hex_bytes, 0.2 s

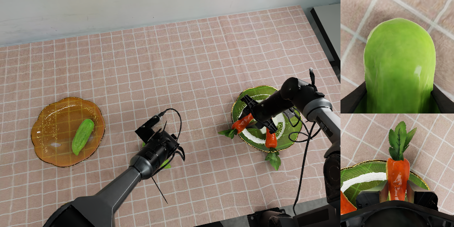R 272 712 229, -29 96 -6, -63 -14 76, 30. L -37 748 126, -12 99 7, 75 4 66, 38. Camera 767, 2 94 34, 100 -2 0

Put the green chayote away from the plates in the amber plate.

7EA7EE83B7F480B823FFF7FF7FF8068037FF800FFF
